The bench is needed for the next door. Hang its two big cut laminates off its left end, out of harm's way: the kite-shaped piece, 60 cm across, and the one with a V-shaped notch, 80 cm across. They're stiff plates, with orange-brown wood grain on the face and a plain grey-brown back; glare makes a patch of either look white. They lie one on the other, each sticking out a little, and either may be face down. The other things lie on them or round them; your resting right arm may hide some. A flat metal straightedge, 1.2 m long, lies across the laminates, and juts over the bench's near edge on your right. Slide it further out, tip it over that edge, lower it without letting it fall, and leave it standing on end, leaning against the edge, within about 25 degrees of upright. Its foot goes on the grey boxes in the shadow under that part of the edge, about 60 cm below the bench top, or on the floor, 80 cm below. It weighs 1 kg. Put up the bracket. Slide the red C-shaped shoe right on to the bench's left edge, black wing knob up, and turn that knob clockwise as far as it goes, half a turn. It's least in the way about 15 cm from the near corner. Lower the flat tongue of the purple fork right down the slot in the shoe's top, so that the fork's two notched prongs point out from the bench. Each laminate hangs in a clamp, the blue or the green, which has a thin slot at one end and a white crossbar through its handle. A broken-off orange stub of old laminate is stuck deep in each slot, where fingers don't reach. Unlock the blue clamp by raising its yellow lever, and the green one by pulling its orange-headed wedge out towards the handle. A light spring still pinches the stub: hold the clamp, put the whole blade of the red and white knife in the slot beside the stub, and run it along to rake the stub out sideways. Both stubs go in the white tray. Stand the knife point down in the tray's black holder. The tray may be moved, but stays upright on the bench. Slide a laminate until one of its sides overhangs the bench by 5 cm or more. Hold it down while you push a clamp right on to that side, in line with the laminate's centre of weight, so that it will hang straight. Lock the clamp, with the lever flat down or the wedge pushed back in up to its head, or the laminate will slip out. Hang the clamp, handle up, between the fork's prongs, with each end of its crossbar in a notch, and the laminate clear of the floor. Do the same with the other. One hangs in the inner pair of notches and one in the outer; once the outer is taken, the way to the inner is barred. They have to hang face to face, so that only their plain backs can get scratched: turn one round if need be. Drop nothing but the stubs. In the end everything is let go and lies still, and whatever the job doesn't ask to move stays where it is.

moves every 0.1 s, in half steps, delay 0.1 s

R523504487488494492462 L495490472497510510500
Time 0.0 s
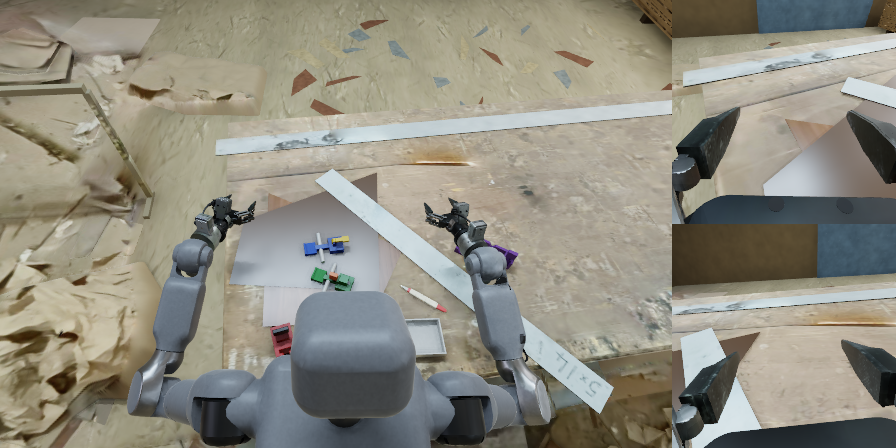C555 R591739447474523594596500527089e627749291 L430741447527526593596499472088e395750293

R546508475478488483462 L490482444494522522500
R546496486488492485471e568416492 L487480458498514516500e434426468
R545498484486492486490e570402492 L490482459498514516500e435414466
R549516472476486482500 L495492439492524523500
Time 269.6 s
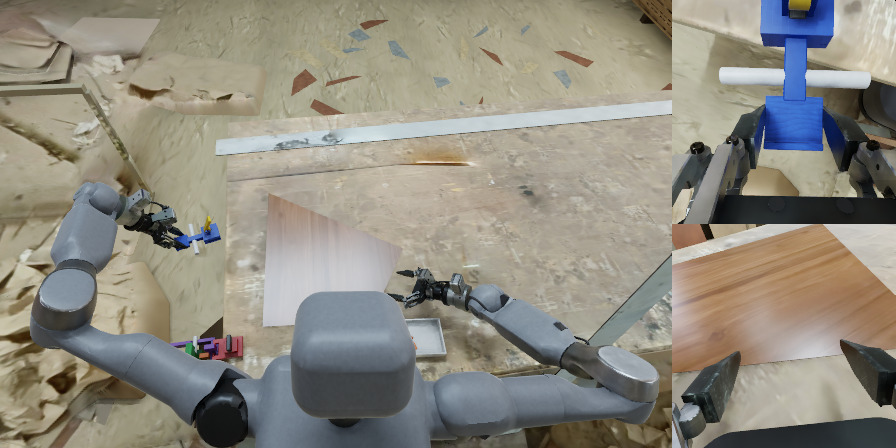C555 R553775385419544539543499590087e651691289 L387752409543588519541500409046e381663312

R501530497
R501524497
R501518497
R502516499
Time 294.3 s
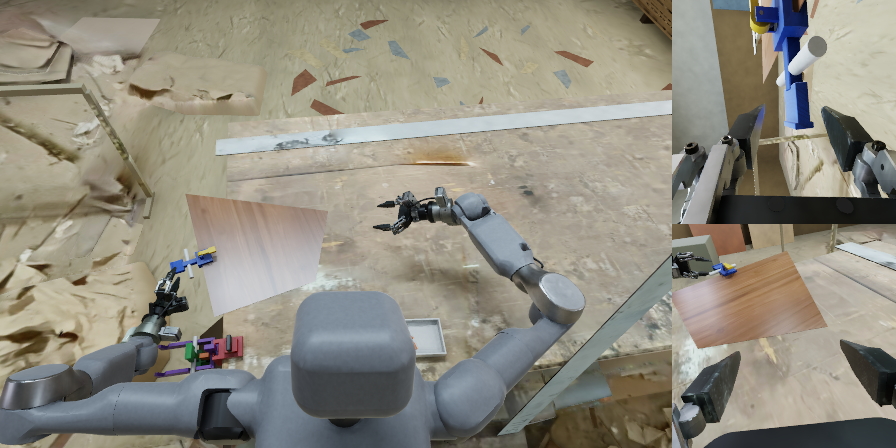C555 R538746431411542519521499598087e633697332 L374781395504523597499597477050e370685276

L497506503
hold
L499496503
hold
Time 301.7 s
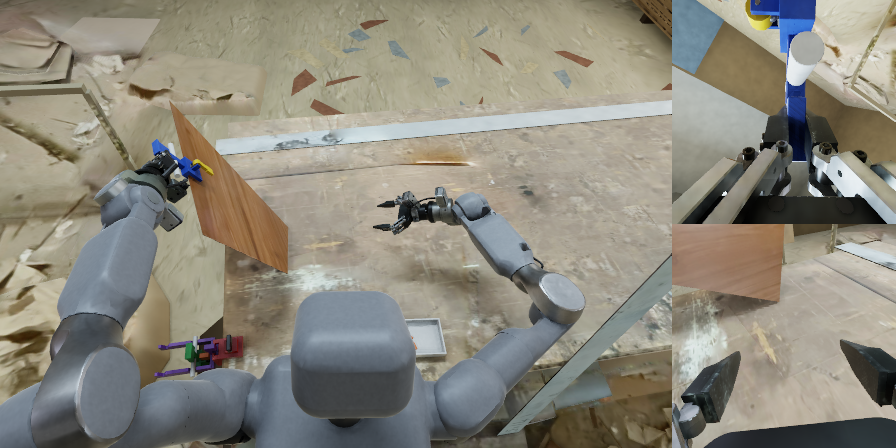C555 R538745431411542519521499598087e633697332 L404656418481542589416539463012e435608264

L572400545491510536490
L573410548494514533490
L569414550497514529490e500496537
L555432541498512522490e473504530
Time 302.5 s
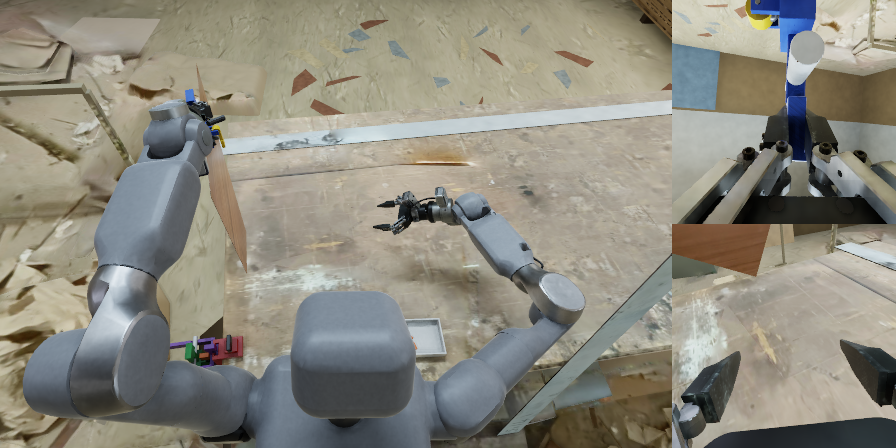C555 R538745431411542519521499598087e633697332 L423635432477545586404502473012e437606276

L501440513503518503490
L495456504504510500490
L503472503504504499490
L511486500
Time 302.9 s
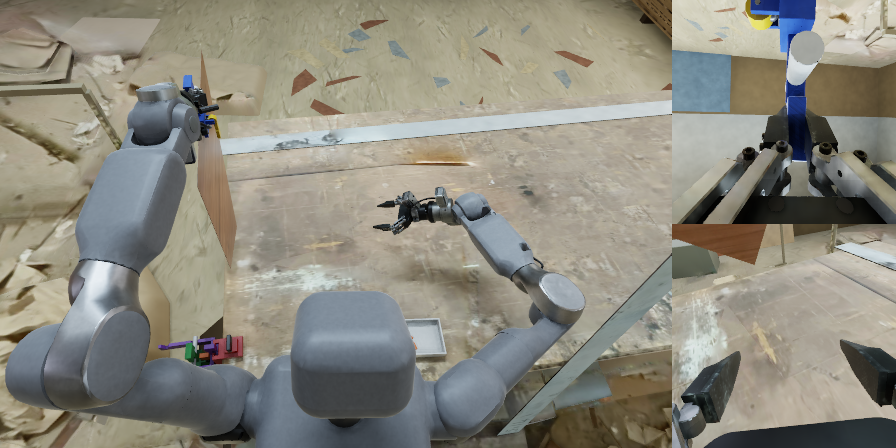C555 R538745431411542519521499598087e633697332 L422630434482544588402500480012e431607277

L509484501
L509484501
L509484501
L509484501
L509484501
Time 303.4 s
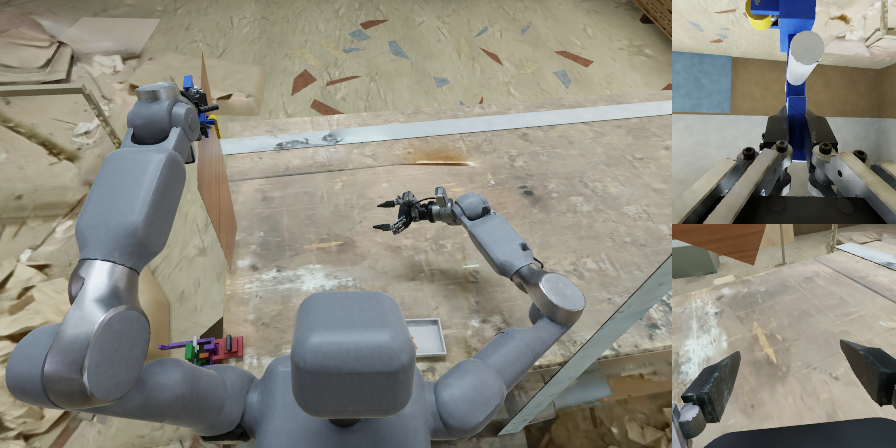C555 R538745431411542519521499598087e633697332 L422629434483544588402501480012e431607277

L506488500
L506490500
L506490500
L504492500
L502494499
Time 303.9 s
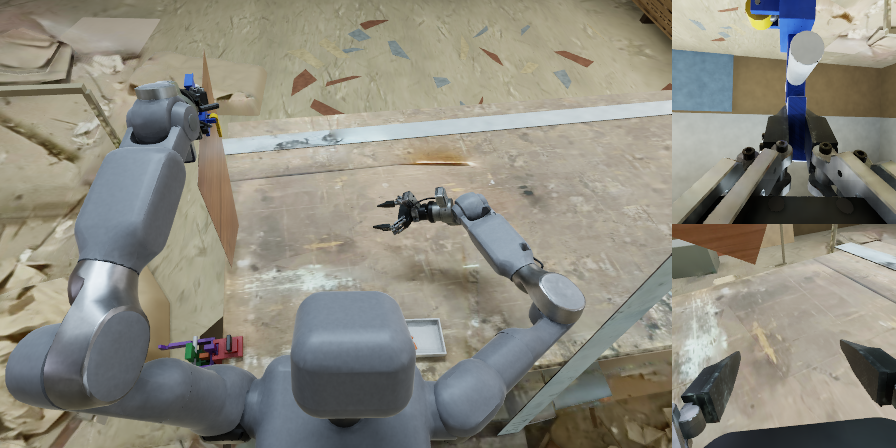C555 R538745431411542519521499598087e633697332 L423628434483544588402501481012e431607277

L502496499
hold
hold
L483490494500504500490
L465482488500508500490
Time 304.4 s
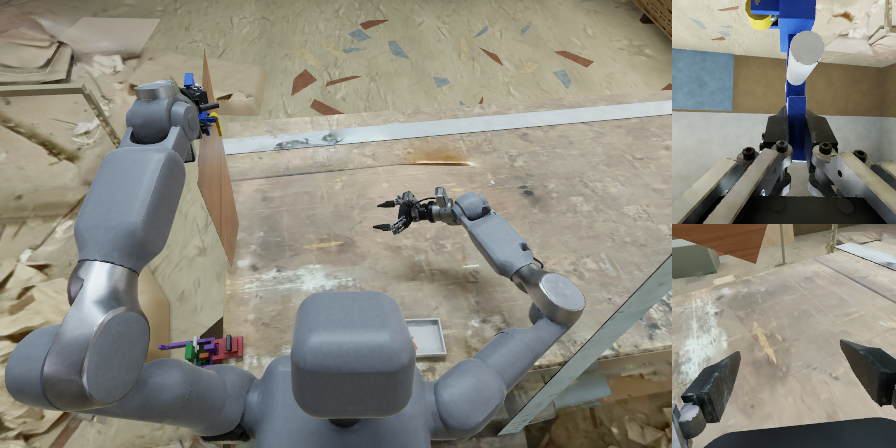C555 R538745431411542519521499598087e633697332 L423628434485544589401501483012e429608276

L448480484502508499490
L448484482502506499490
L450490481500504500490
L451490479500504500490e489506483
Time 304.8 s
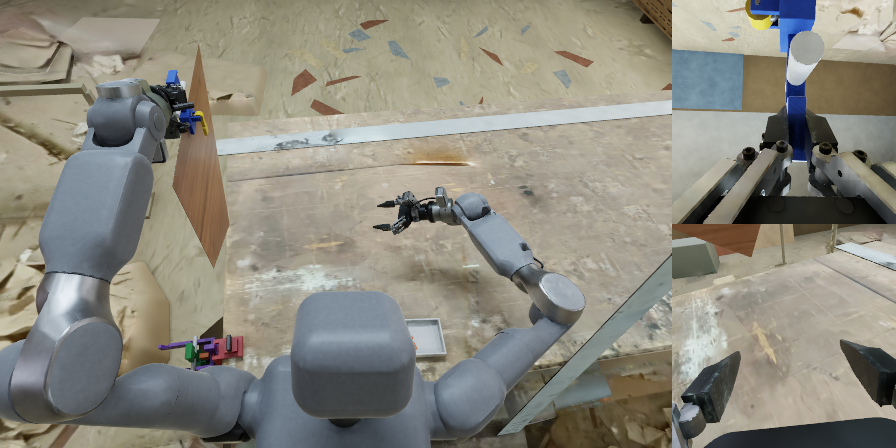C555 R538745431411542519521499598087e633697332 L413624430490543590401501488012e423610273

L451492479500506500490e495504483
L446492478
L436492474499502498490
L432494471501506497490
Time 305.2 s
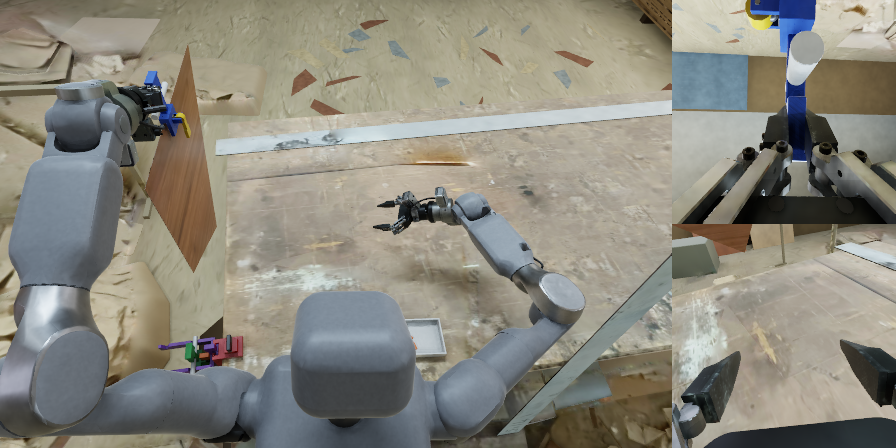C555 R538745431411542519521499598087e633697332 L404623426494544590400500493012e420612270

L433492473e494504485
L435494472500504500490e511496489
L432494469499504503490
L418494468500502500490
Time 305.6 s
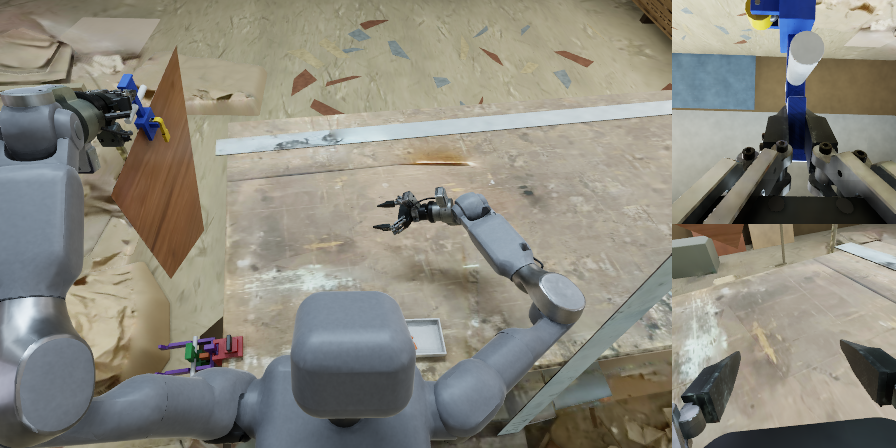C555 R538745431411542519521499598087e633697332 L391621420498543590400500497012e418614268

L451496479e508496499
L454498477501502497490e522488500
L443502471
L419508465498500501490
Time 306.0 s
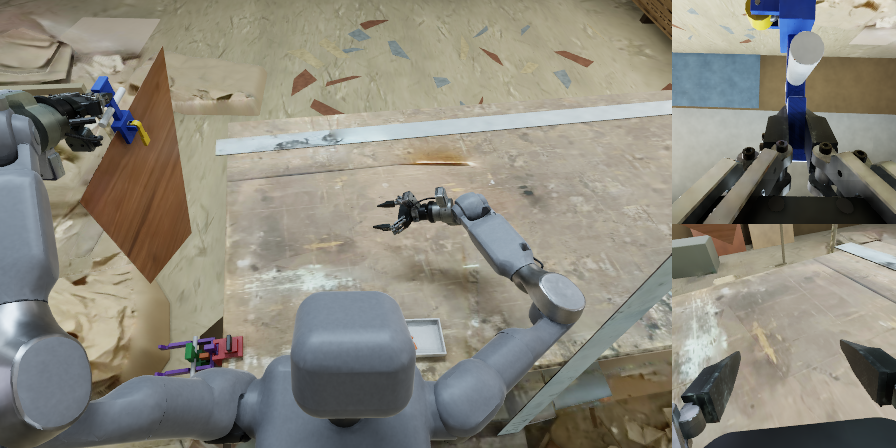C555 R538745431411542519521499598087e633697332 L381621415500543590400501500012e417614267

L453500478
L456500477e513492506
L448508467500504500490e513492506
L425516459
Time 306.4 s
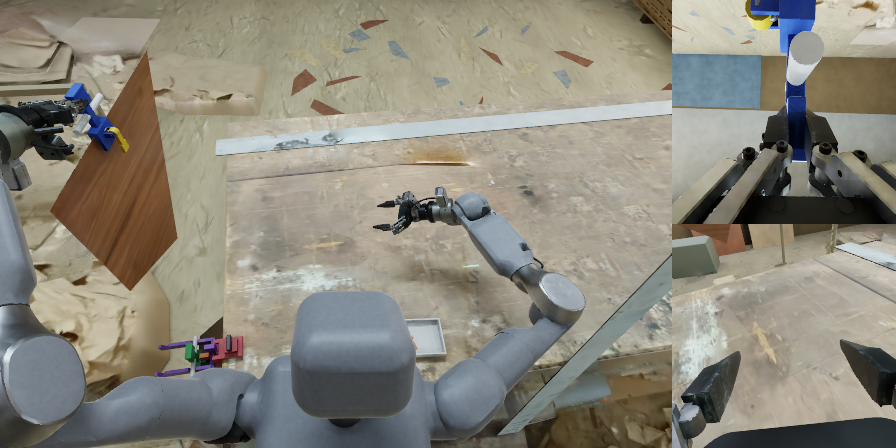C555 R538745431411542519521499598087e633697332 L372621409503543590400501503012e415615267

L447514474
L462512474501502497490
L457516463e498502501
L437524454e498502501
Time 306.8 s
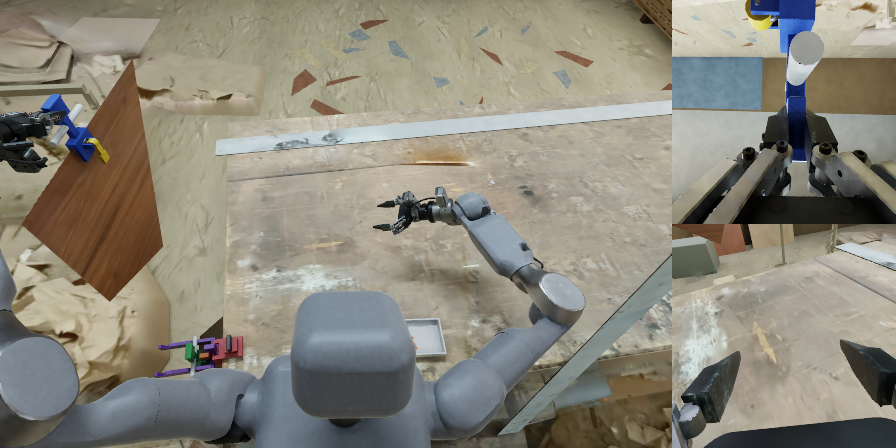C555 R538745431411542519521499598087e633697332 L362624402505542590400501505012e413616266

L456518470
L467524470498500501490
L467534461
L457542451
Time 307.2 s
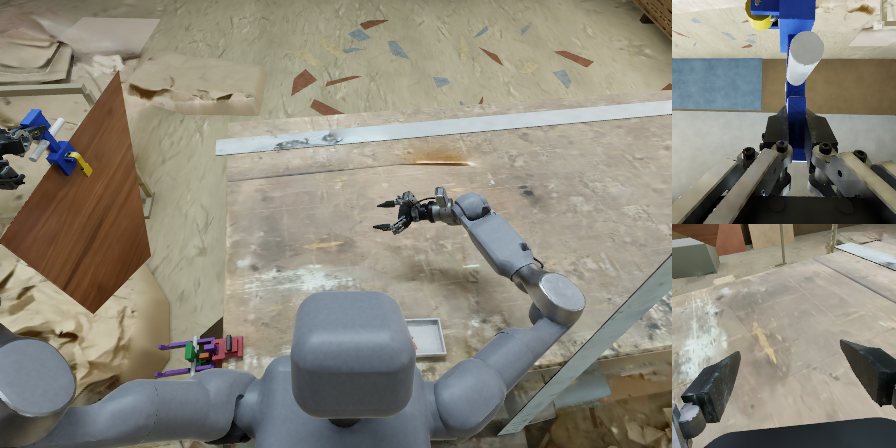C555 R538745431411542519521499598087e633697332 L353628395504543590400500505012e412617264

L477530468e500502489
L484534472e505500485
L485548463
L476562451499498496490
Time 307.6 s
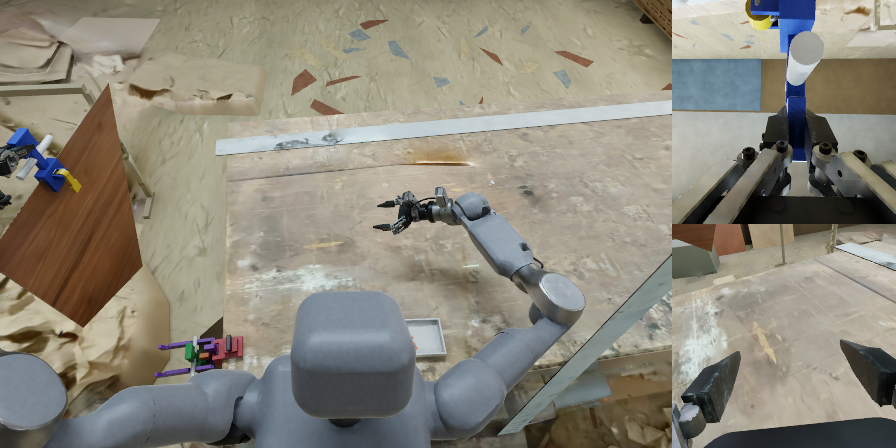C555 R538745431411542519521499598087e633697332 L348635388504543590400500505012e411619259

L488542470
L495544472499496498490
L499554466
L497568456499496498490
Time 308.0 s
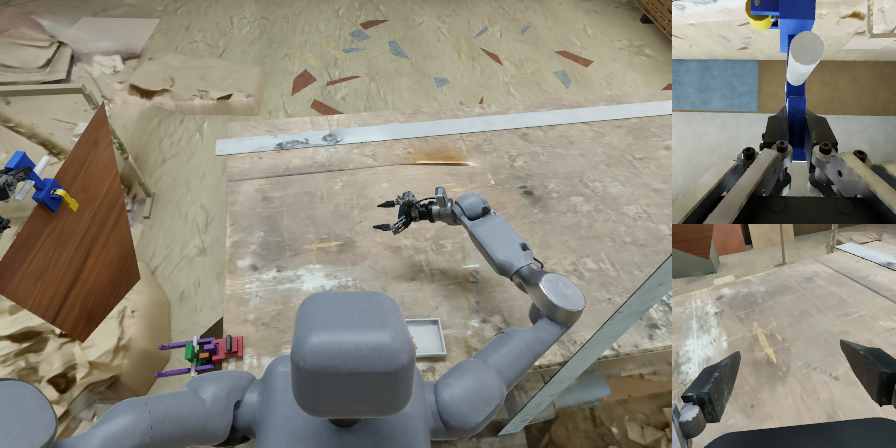C555 R538745431411542519521499598087e633697332 L346644380502543590400500502012e411621252

L502546471
L509546473497498497490
L509554468497496499490
L509570462499494498490
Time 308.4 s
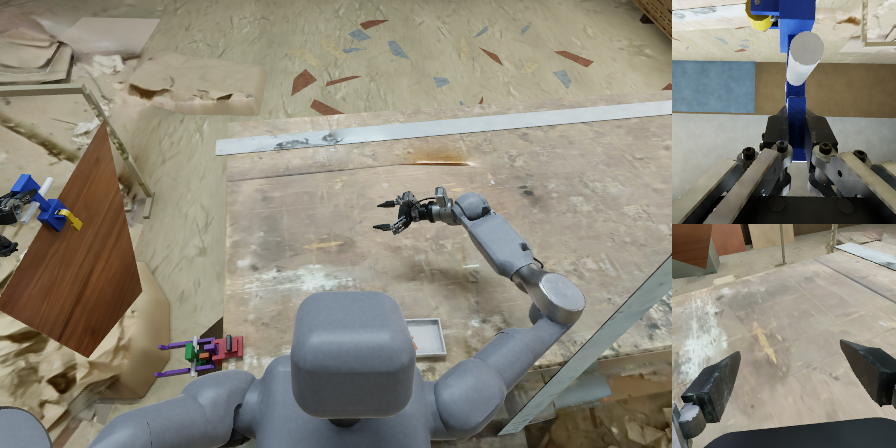C555 R538745431411542519521499598087e633697332 L345654374500543590400500500012e413624245

L512550476
L515550477
L512556470500496500490
L510570461497494499490
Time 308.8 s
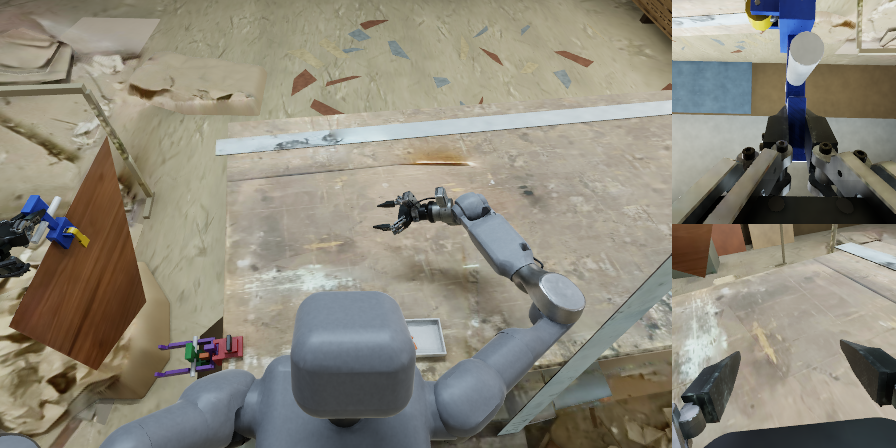C555 R538745431411542519521499598087e633697332 L347664368497542591400500497012e415626239

L515550477
L513548478499498496490
L512558471499496498490
L514574464
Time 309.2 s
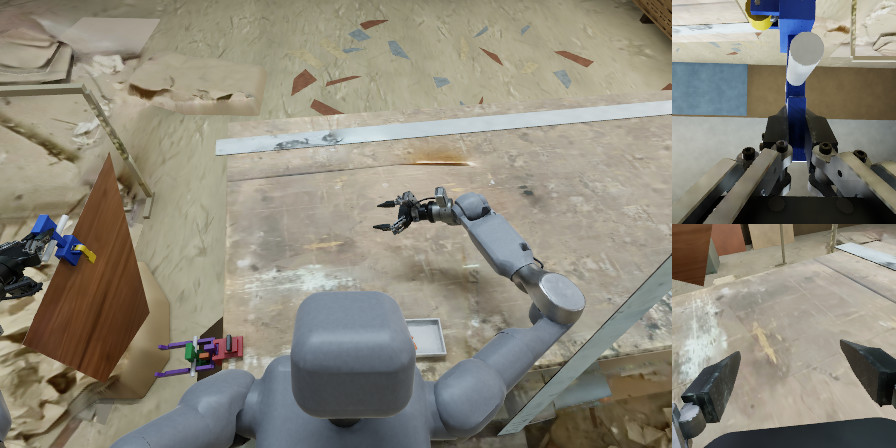C555 R538745431411542519521499598087e633697332 L348674363495543590400500495012e417627234

L515550479
L511548478499496498490
L510556472
L516576465499496498490
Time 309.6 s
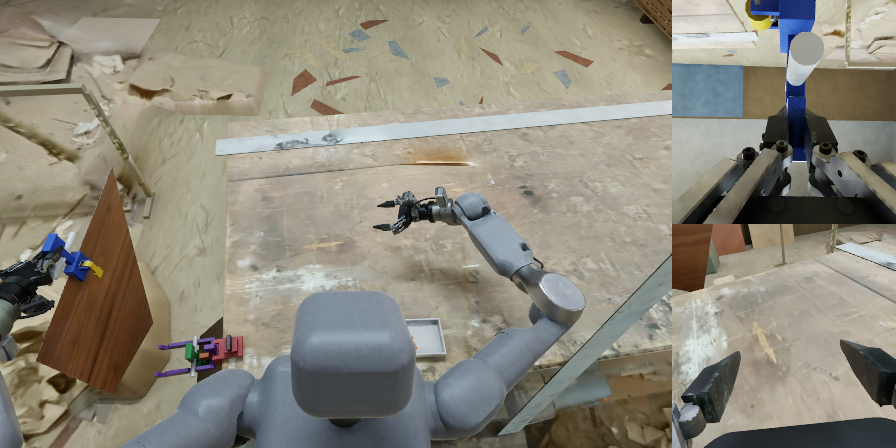C555 R538745431411542519521499598087e633697332 L350684357493543590400500493012e419629230

L513550480
L513548480e505500496
L512558476499498498490e505502496
L513578469497496497490
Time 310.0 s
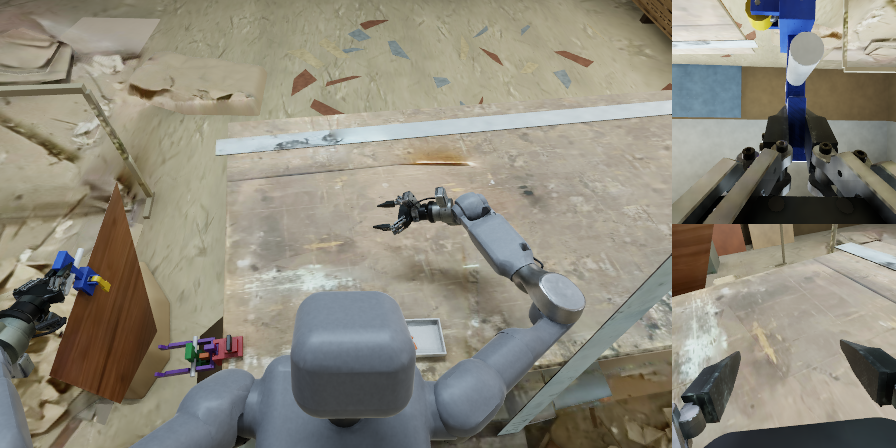C555 R538745431411542519521499598087e633697332 L351695352492543590400500491012e420631227

L514550481
L514548481
L513560478499498498490
L514578471
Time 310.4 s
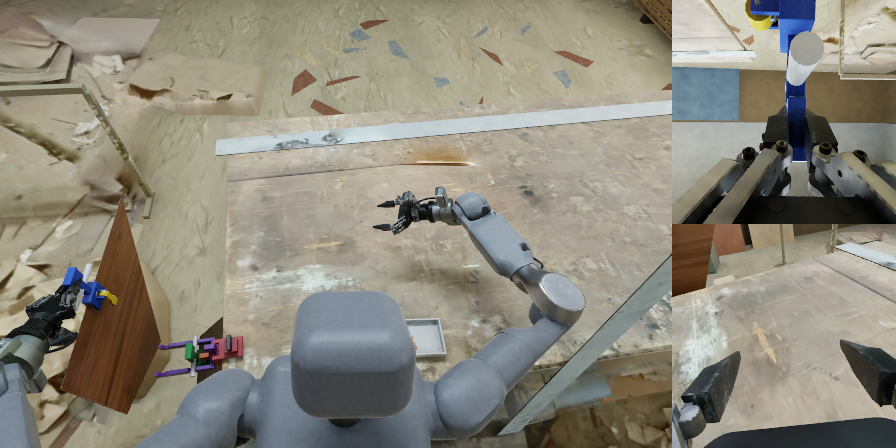C555 R538745431411542519521499598087e633697332 L352705348490543590401500489012e420632226

L515552483500498496490
L513550484
L514560481
L518576474499498498490e485506506
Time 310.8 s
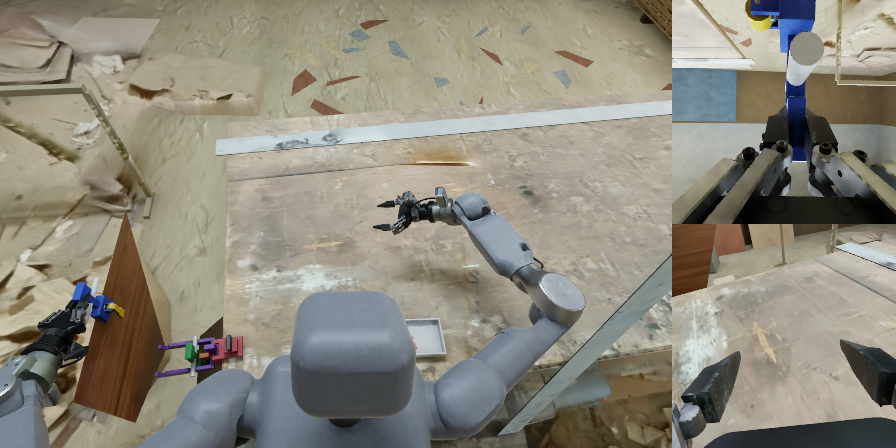C555 R538745431411542519521499598087e633697332 L354716344490543590401500489012e418635225

L515550483e492500507
L515554483
L514564481
L516576476499498496490
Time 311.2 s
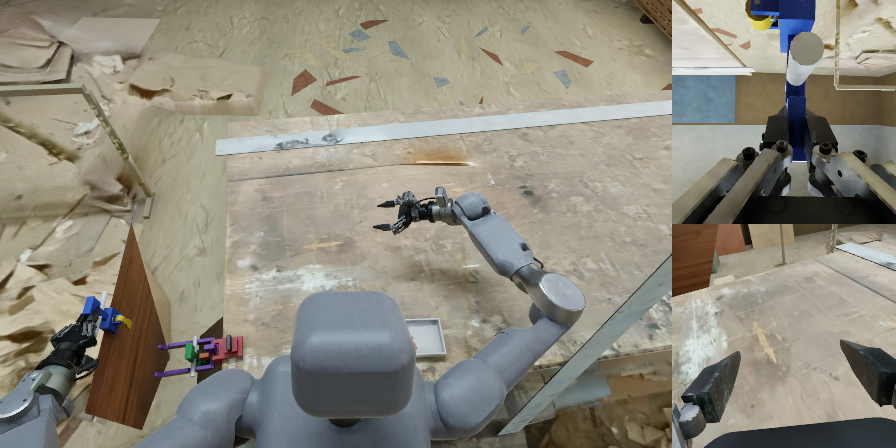C555 R538745431411542519521499598087e633697332 L356727340489542590401500488012e415637225

L514548486
L514548486
L515560483e480538482
L517578478e478550477
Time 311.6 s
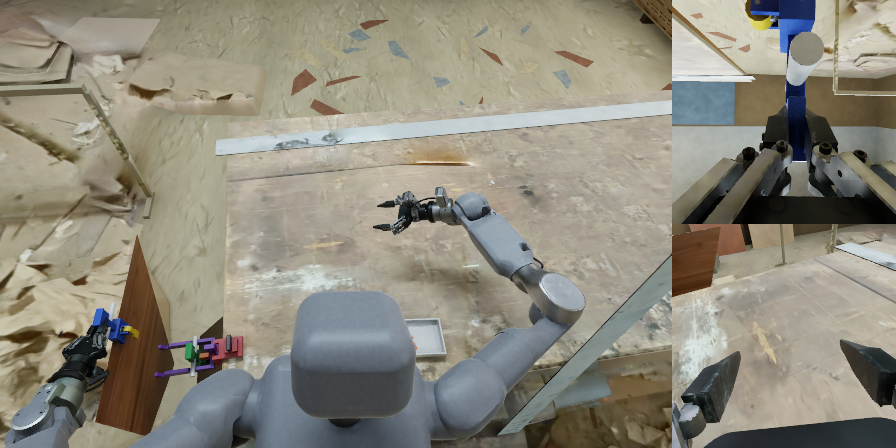C555 R538745431411542519521499598087e633697332 L358739336489543590401500488012e410641225

L507546486
L507544486
L510558483500498500490e487544479
L515576477e486558471
